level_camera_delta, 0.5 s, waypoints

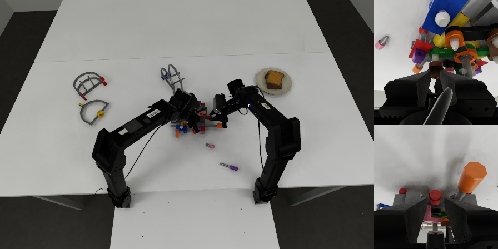R 99 864 522, -65 76 3, -4 0 -100, 27. L 35 829 491, 59 77 26, -41 0 91, 16. Camera 908, -2 87 49, 100 2 0

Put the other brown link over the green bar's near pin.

R494510502499502499501 L500509500501499498484
